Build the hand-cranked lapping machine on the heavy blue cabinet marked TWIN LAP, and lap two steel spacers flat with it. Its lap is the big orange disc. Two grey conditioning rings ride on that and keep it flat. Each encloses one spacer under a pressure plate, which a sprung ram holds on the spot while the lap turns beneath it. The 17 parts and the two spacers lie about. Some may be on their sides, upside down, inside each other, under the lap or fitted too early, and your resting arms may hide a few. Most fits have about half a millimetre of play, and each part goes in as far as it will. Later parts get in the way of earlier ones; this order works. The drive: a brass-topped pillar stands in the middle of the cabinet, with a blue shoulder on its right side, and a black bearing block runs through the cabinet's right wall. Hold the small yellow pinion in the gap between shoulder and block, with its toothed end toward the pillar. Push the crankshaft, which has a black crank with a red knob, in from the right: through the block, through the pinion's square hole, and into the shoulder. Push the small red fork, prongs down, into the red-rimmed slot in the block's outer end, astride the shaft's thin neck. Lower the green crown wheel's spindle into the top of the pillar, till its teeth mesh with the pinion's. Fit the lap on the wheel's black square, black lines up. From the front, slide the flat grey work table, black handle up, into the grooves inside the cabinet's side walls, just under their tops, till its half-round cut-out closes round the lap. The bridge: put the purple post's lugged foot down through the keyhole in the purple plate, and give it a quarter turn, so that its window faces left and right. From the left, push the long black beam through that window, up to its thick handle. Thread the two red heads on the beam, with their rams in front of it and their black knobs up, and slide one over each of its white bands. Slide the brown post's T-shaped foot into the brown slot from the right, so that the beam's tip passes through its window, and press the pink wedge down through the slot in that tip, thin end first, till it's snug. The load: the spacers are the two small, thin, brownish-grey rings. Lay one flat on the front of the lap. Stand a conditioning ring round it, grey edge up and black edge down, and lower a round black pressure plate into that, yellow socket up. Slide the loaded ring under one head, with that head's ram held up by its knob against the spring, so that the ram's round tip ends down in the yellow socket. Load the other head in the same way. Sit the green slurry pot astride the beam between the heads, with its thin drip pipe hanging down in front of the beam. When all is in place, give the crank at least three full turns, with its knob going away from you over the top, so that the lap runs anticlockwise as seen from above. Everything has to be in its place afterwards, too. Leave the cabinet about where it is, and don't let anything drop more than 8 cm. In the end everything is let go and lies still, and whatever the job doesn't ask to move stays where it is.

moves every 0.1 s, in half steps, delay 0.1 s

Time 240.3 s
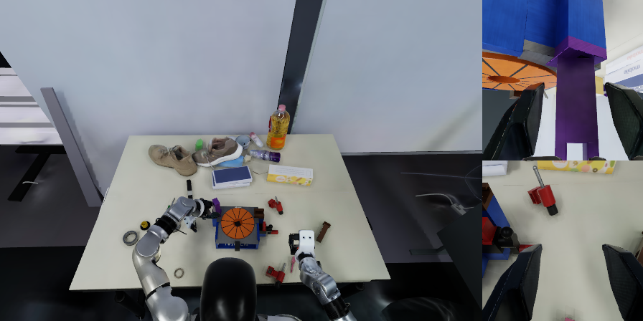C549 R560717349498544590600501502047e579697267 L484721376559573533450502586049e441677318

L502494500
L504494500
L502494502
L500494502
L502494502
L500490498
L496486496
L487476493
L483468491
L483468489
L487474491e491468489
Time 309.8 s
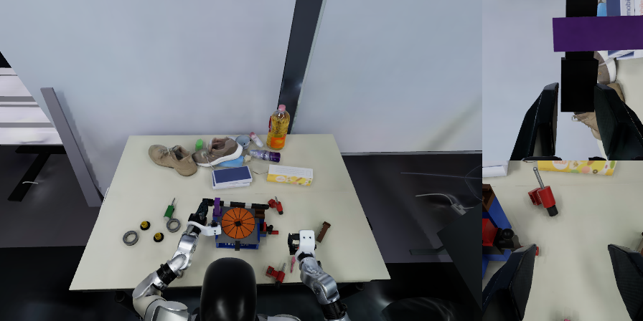C549 R560716349497543590600501503056e576704268 L476707376530503595495600498026e436714298

L492500501498494502490
L492500501
L492500501
L492500501
L492500501
L492500501
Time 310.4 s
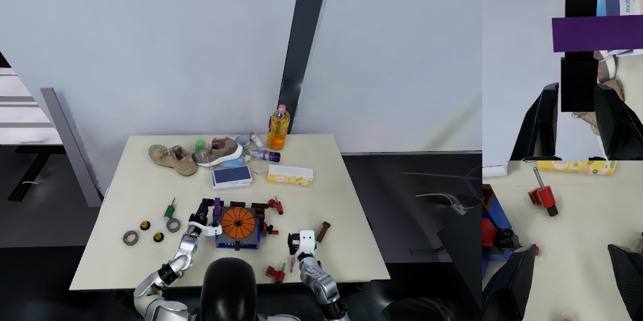C549 R560716349497543590600501503056e576704268 L476707376528504596495600497026e436715298

L492500501
L494500500
L494500500
L494500500
L494500500
L494500500
L492498503
L490498503
L488496505502496500514
L486494505502496500511
L486492505502496498524
L500502502498500500516
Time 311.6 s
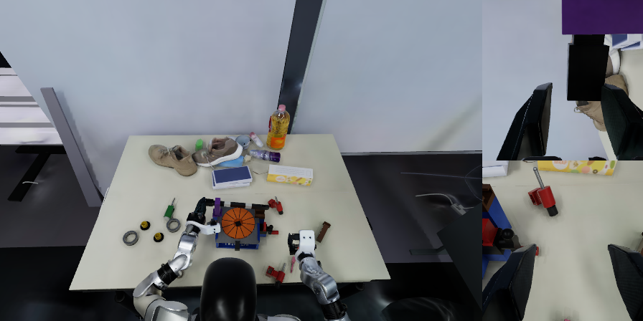C549 R560716349497543590600501503056e576704268 L474705377525502597495600499040e436714298

L504506502496502500509
L504508500
L494512502494508498500
L484514507496514498500
L473516510496520496500
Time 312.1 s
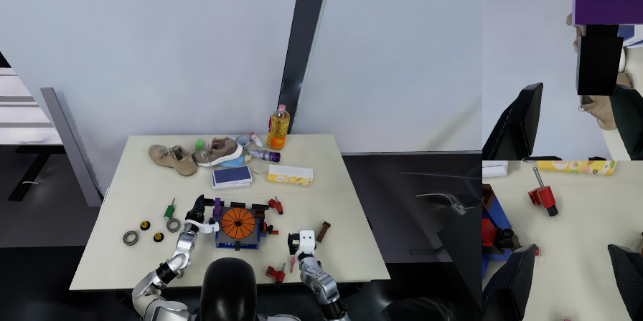C549 R560716349497543590600501503056e576704268 L472704377525500597495600501052e435713298

L465518513496524494500
L469518510493526492500
L471516510493522492500
L484516503493514492500
L494514500494508494500
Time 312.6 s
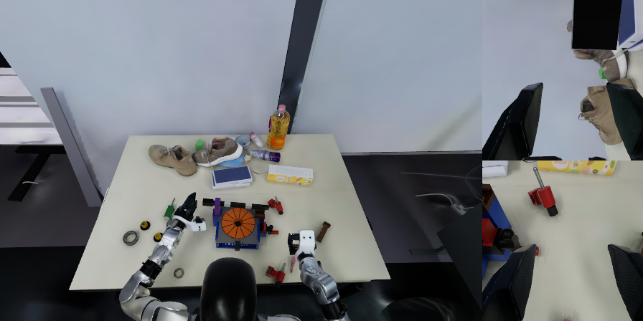C549 R560716349497543590600501503056e576704268 L465704380538499592497600502052e429708296

L500510498494504496460
L498512498494502498460
L498512500494500498472
L500512500494500498492
L500512500
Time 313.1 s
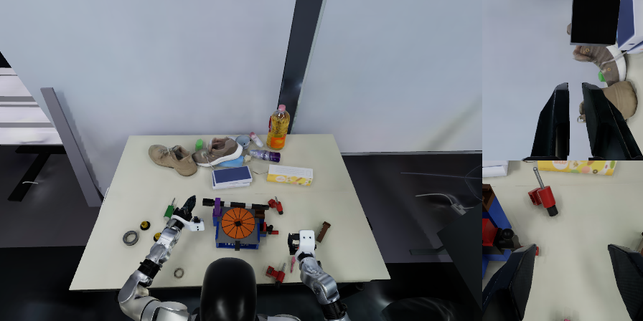C549 R560716349497543590600501503056e576704268 L464705380541499591498600502011e428707296

L502512498
L502510498
L504510498
L504510498
L504510498
L510510497
L516510497
L524508496
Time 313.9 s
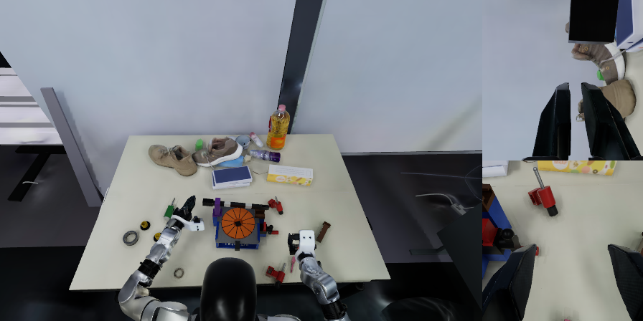C549 R560716349497543590600501503056e576704268 L464705380540500592498600501010e428708296

L530504494
L530502494
L526502494
L520504497
L516506497
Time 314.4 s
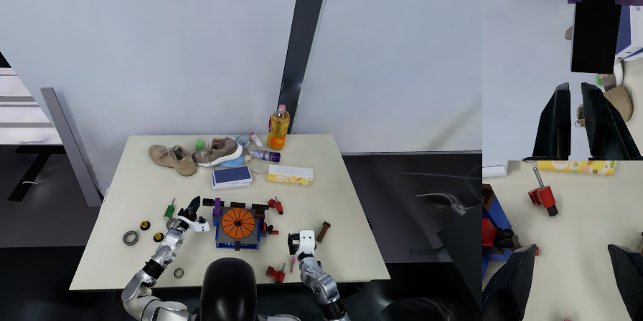C549 R560716349497543590600501503056e576704268 L469705379540500592499600500010e430709297

L512506497
L508506497
L502506498
L496506496
L492508497
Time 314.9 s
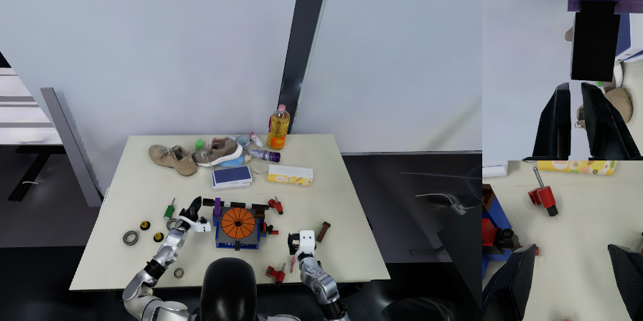C549 R560716349497543590600501503056e576704268 L470705379540500592499600500010e430709297

L486510497
L490510499498502498538
L494510498496502498538
L498510498496500498524
L498510498496500498505
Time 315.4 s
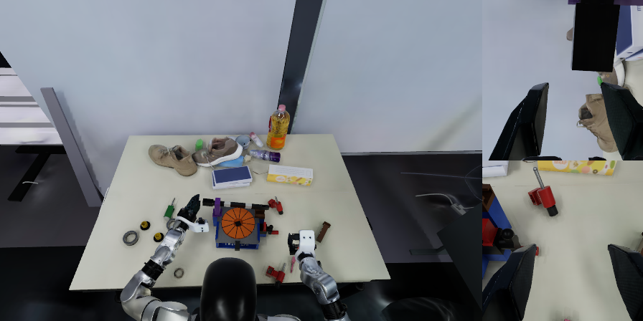C549 R560716349497543590600501503056e576704268 L469705379541499591498600502045e429709296

L498510500
L500508498
L500508498
L500508500
L500508500
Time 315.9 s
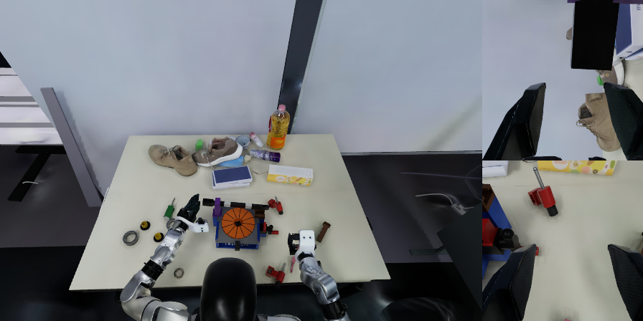C549 R560716349497543590600501503056e576704268 L468705379541499591498600501047e429709296

L514510499
L524510498
L528510496
L528508496
L524508496
L524508496
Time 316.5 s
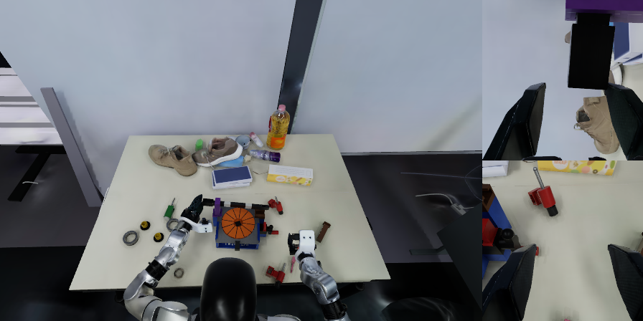C549 R560716349497543590600501503056e576704268 L472705379540500592500600501047e431710297

L524506496
L522506496
L516506497
L510506497
L508506497
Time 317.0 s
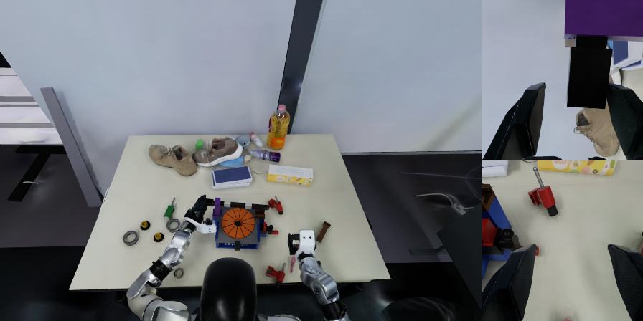C549 R560716349497543590600501503056e576704268 L475705378540500592499600500047e432711298

L508506497
L508506499498502500460
L508506499498502500460
L508504497498502500468
L506498498502504500475
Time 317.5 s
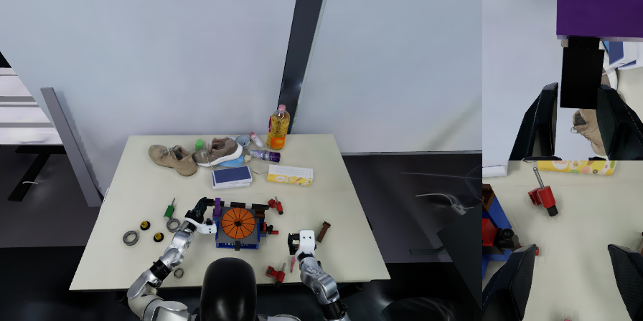C549 R560716349497543590600501503056e576704268 L475707378540502592499600498027e433711298

L508498497502504500475
L506496498502504500475
L506498498
L506498498
L506500500
L504502500
L504504498
L504504498
L504504498
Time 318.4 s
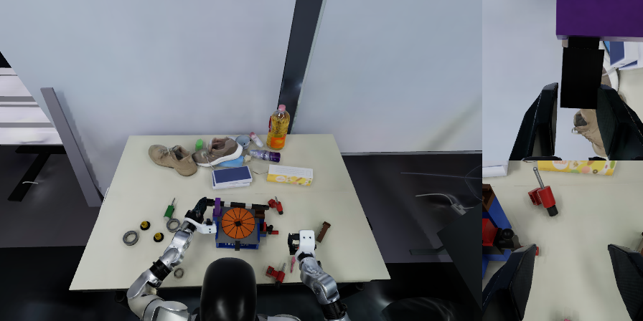C549 R560716349497543590600501503056e576704268 L475707378540501592499600499027e433711298

L504504498
L504504498
L504504498
L504504498
L504504498
L504504498
L504504500
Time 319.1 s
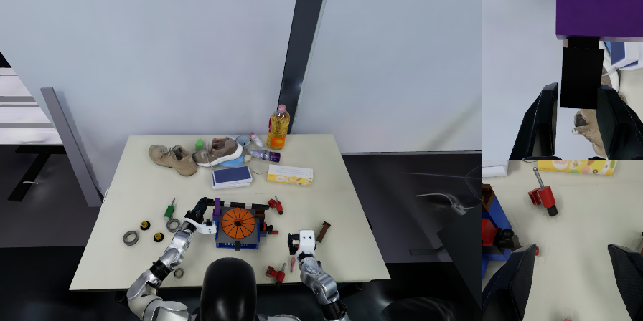C549 R560716349497543590600501503056e576704268 L475707378540500592499600500027e433711298

L504504500
L502504500
L502504500
hold
hold
L502504500
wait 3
L502502500498498500490
hold
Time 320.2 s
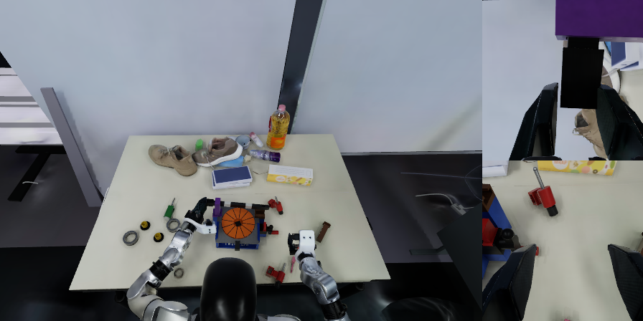C549 R560716349497543590600501503056e576704268 L475707378541500591499600501027e433712298

L498502500498494500490
L496502502500492500490
L496500502500490500490
L494500504500490502490
L494498502500490502490
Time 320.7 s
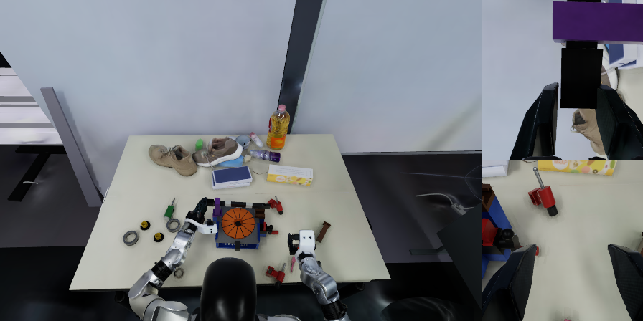C549 R560716349497543590600501503056e576704268 L475707379538501593500600499027e434712298

L496498502502492502490
L498496502
L498496502
L498496500
L496496500
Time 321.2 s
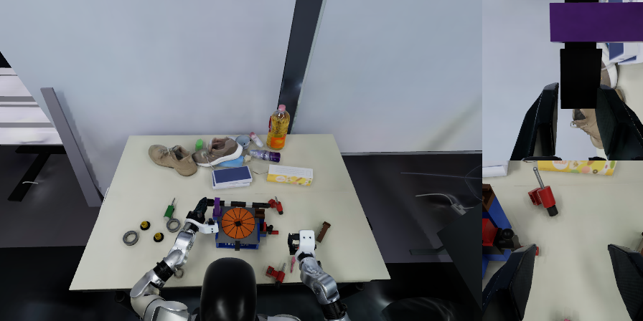C549 R560716349497543590600501503056e576704268 L475708379535501594499600499026e434713298

L496496500
L498496500
L498496500
L498496500
L498496500
L498496500
L498498500
L498498500
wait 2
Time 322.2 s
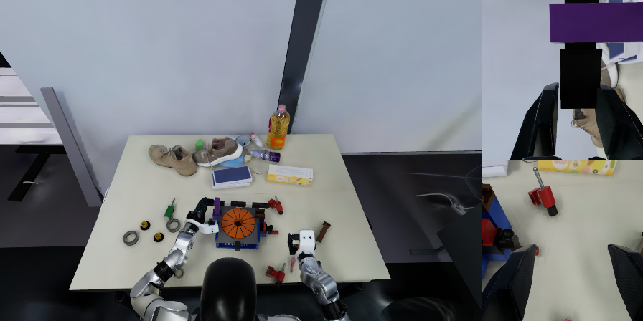C549 R560716349497543590600501503056e576704268 L475708379534501594498600499026e434713298

hold
L498496502
L500494502500500504490
L502496500
L502498498500500506490
L504502498500500500490
L504504498500500494490
L502502502499500492490
L500500504500500494490
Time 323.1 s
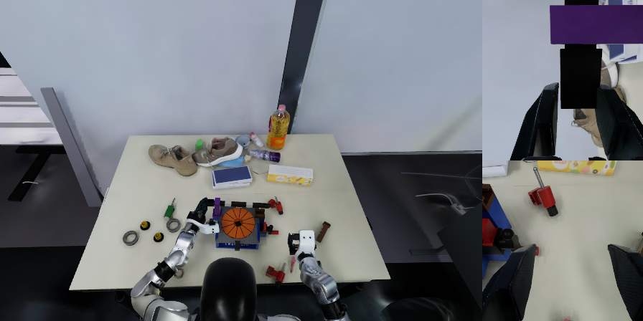C549 R560716349497543590600501503056e576704268 L476707378534501594498600499026e435713299

L498496506500500500490
L499492508500500504490
L498492504501500508490
L498492502501500508490
L498496500
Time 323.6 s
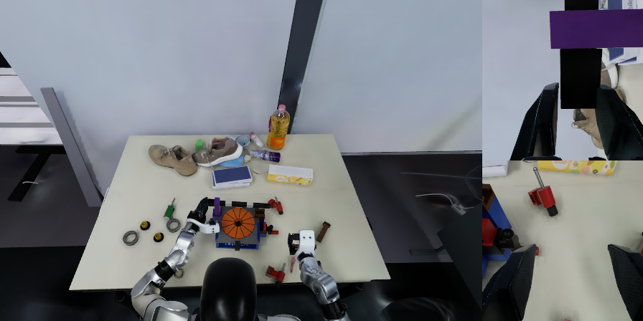C549 R560716349497543590600501503056e576704268 L476707379535502594497600499026e435713299

L498500498
L498502498500498496490
L498504500499498492490
L498500502499500492490
L498498502
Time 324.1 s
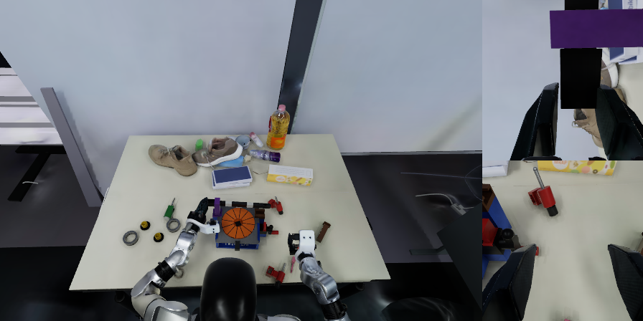C549 R560716349497543590600501503056e576704268 L476707379534501594497600499026e435713299

L496498502
L494498502
L494498502
L494498502
L496498502
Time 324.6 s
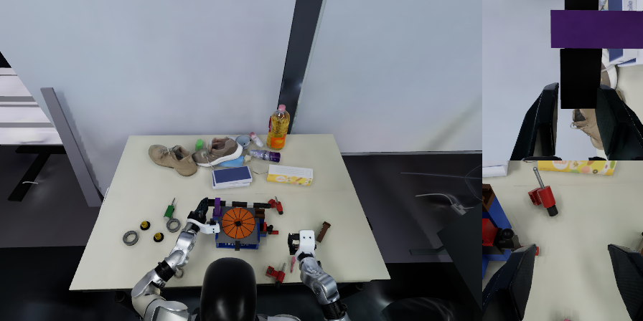C549 R560716349497543590600501503056e576704268 L476707379535501594499600499026e435713299

L496498502
L496498502
L496498502
L496498502
L496498502
L498498502
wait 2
R498504496498496500500 L496498500
R495506492498492498500 L494500502
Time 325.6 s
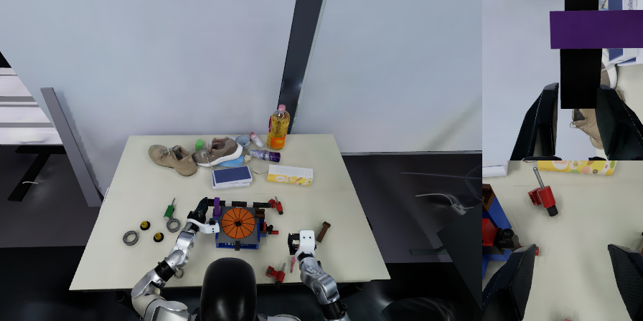C549 R560716349497543590600501503056e576704268 L476708379535501594499600499026e435713299

R491512485496482498500 L492500503
R486514479498474496500 L492502503
R484518471496466494500 L492500503
R480520467495460492500 L492500503
R478520468497458492500 L492502503
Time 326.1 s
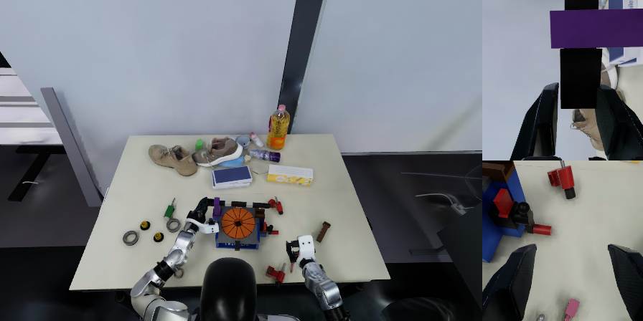C549 R557721344482549585598501520056e577702263 L476708379536501593499600499026e434713299

R475522466497456492500 L492500503
R477522466495456492500 L492500503
R479522465495456492500 L492500503
R479526465494456494500 L492500503
R477530462494456494500 L492500503
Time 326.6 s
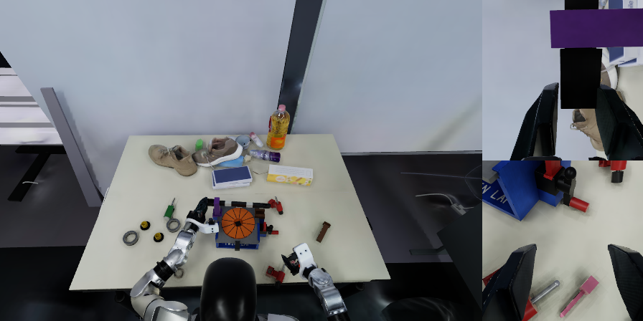C549 R552727335457553573586499551056e577698258 L476708379536501593499600499026e434713299

R477532460493456492500 L492500503
R477532458491456493500 L494500500
R486522473494472494500 L494500500
R488522475494476496496 L494500500
R486520475496476496500 L496500500
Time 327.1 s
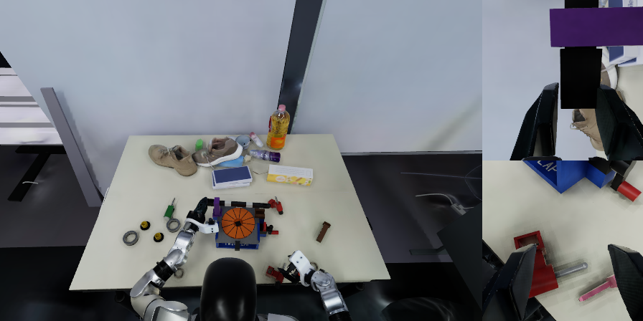C549 R547732328440558555568500574055e578695257 L475708379536501593499600499026e434713299

R486520475496474496500 L496502500
R491514485498482498500 L496500502
R493512486496484498500 L496500500
R493512486496486498500 L496502500
R493512486496486498500 L496500500
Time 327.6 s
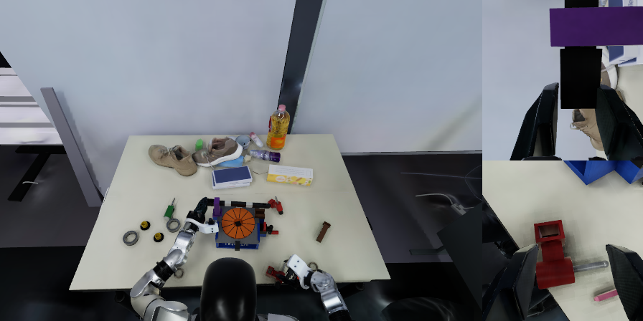C549 R545735324434560544556501583053e578695258 L475708379536501593499600499026e434713299

R493512486498486498500 L496500500
R495508490498490498500 L496500500
R497508490498490498500 L496500500
R495508490498488498500 L496500502
R497506492498492498500 L496500502
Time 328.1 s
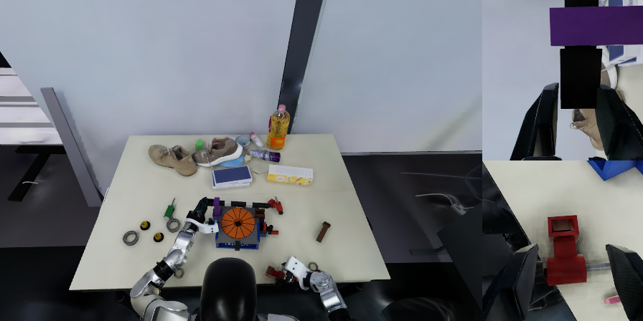C549 R543737321430562537548502588053e578695259 L475708379535501593499600499026e434713299

R500504496
hold
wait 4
R496506500500498498500
R492508503
R484518505502496496500
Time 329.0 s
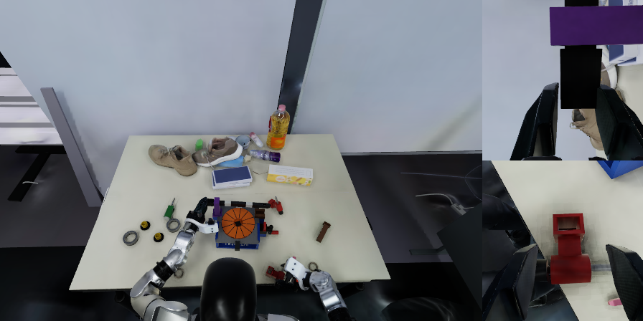C549 R543738321430563534545502589053e578696260 L475708379535501593499600499026e434713299

R476524508504496494500
R473528508504496494500
R471530508
R474528506
R476524506
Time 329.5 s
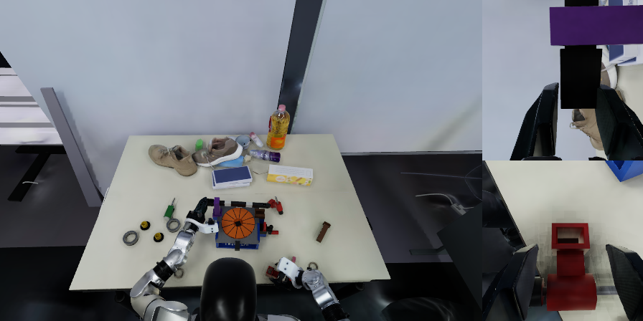C549 R539742323431564534543498590053e578699263 L475708379535501593499600499026e434713299

R484518503
R488512503
R494508500
R496504500
R498500500500500500460
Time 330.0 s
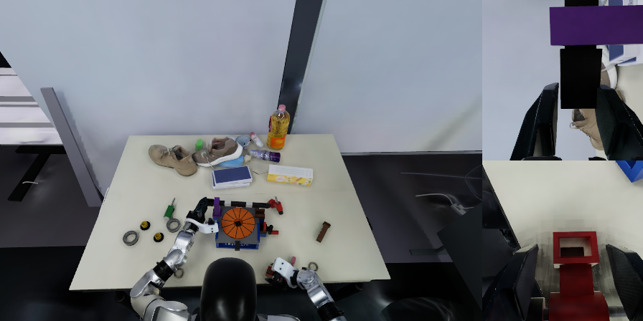C549 R535746324432565533543499590053e577702265 L475708379535501594499600499026e434713299

R498500500500500500460
R498500500500500500461
R498500500500500500467
R496500500500500500467
R498500500500500500467
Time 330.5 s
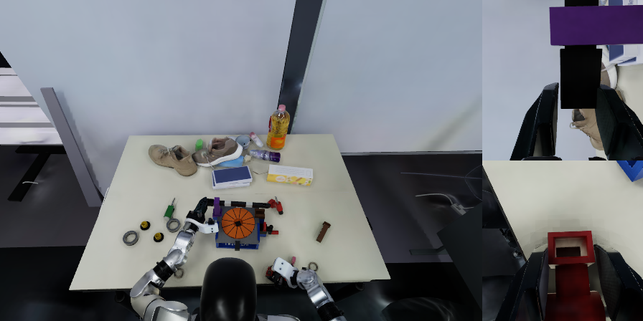C549 R535746324432565533543499590033e577702265 L475708379535501594499600499026e434713299

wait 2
R498494500
R498488500
R498474500
R496462502
R496456500
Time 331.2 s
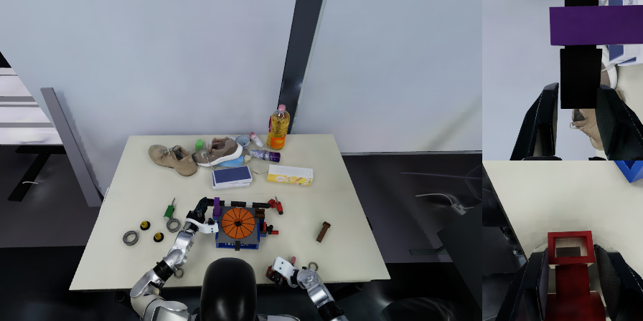C549 R536745324433566533542498591033e577701265 L475708379535501594499600499026e434713299

R496454500
R496462502
R496470502
R496482502
R496488502
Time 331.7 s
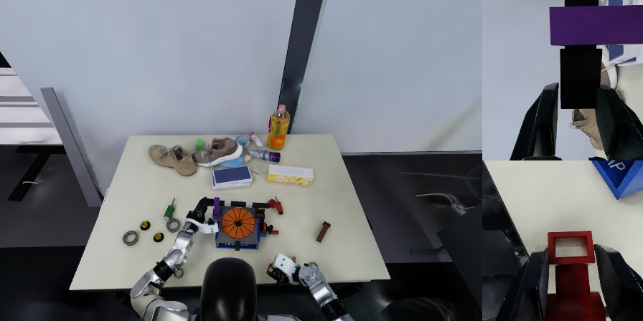C549 R536737324433566533543498590033e579696265 L475708379535501594499600499026e434713299

R498494500
R498494500
R498494500
R498496500
R498496500
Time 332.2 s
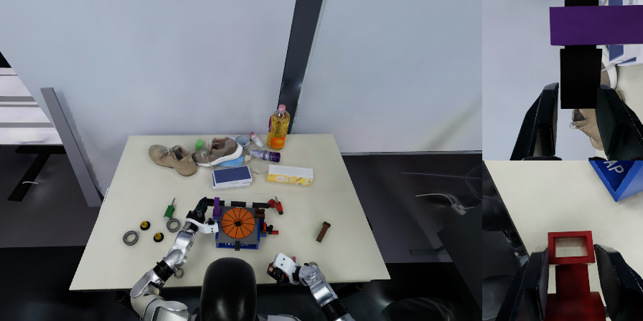C549 R535736324432566533543498590033e579696265 L475708379535501594499600499026e434713299

R498496500
R498496500
R498496500
R498496500
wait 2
R498484504500500504490
R500474506498502506490
R501446514493506513490
R504426522489510517490
R504400530486516523490
R508390533482520529490
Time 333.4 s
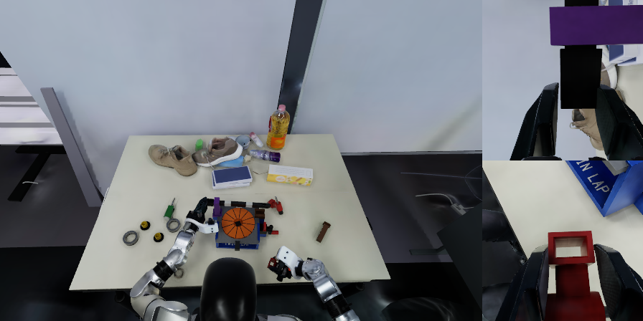C549 R536726327429562533546505589033e580692268 L475708379535501594499600499026e434713299

R509388537478522534490
R509394537476522536490
R511414537473524536490
R511432535471524538490
R513452537471524538490
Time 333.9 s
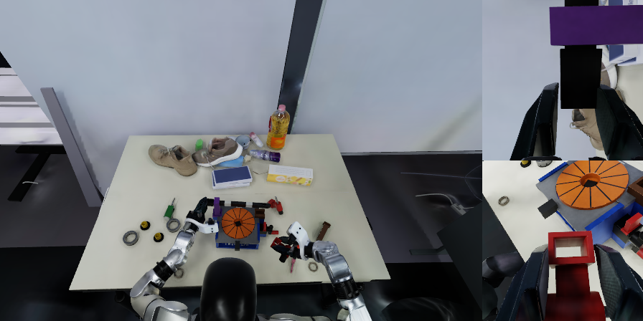C549 R536705335422551536554524581033e580685276 L475708379535501594499600499026e434713299

R515464539471524538490
R515474541471524536490
R513478541471524536490
R513480541473524536490
R513478541473522536490
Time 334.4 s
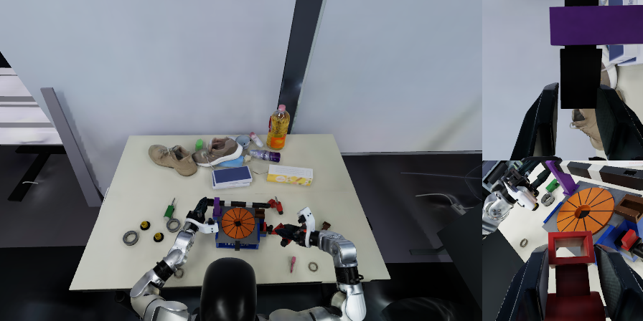C549 R539695345417536543556555562033e578684285 L475708379535501594499600499026e434713299

R511476541475522536490
R511478541475522536490
R509478541476522536490
R509474541477520538490
R507474542477520538490
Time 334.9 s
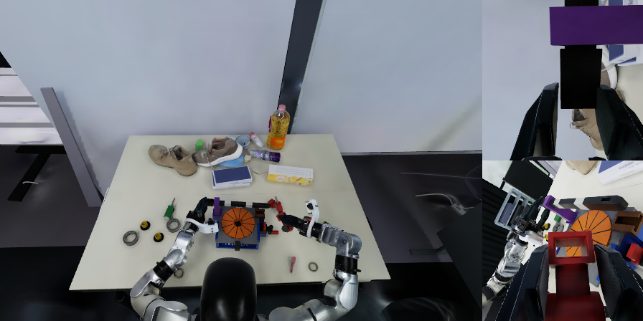C549 R541691354418524552548578540033e575686293 L475708379535501594499600499026e434713299

R509476539477520538490
R507482540479520538490
R507484538481520537490
R507498538483520537490
R507512538483520537490
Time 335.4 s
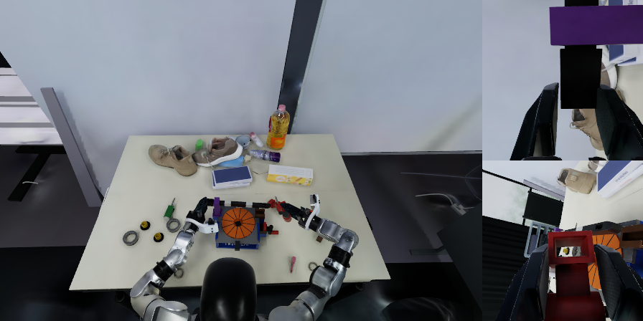C549 R543690363422516561533592519033e569689301 L475708379535501594499600499026e434713299

R509530537484522535490
R513540537484522531490
R504530528489514521490
R500526524493510515490
R493532521493508513490
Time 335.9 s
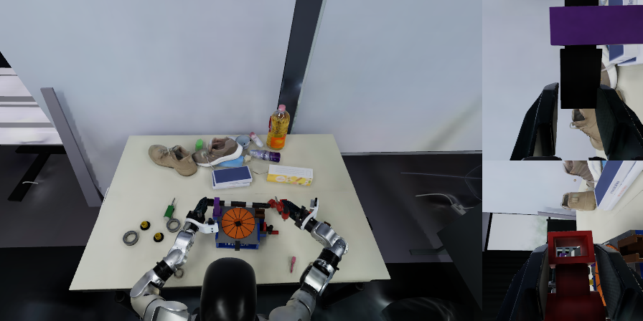C549 R545699371431506572510600501033e564698304 L475708379535501594499600499026e434713299

R489536519493506513490e483514509
R489528517495504508490
R491514511
R490504507500500502490
R484502507502500502490
